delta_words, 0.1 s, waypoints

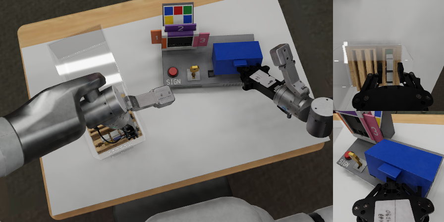R 201 961 363, -61 44 66, 78 22 58, 0. L -90 956 209, 15 98 10, 42 2 -91, 28. Camera 1058, 0 97 25, 100 0 0

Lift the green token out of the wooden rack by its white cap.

R left 1 up 29 away 49 tipnear 21 tipright 1 open 3 L down 22 near 1 tipaway 0 close 1
